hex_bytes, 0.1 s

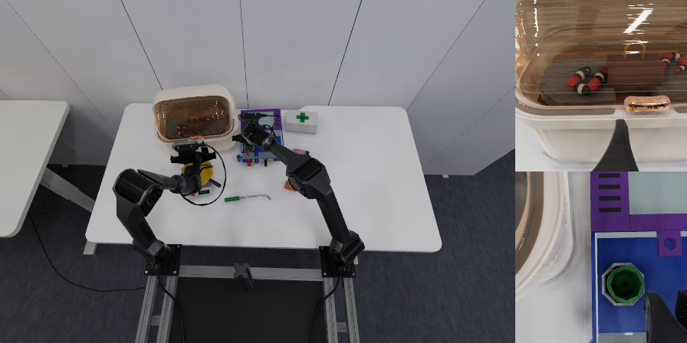R -32 965 641, -1 90 44, 100 0 4, 16. L -259 910 581, -11 35 93, 99 1 12, 57. Camera 1079, -1 89 45, 100 2 0

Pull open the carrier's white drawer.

75F8B777B7D8824806D3C8008008008008008006A5
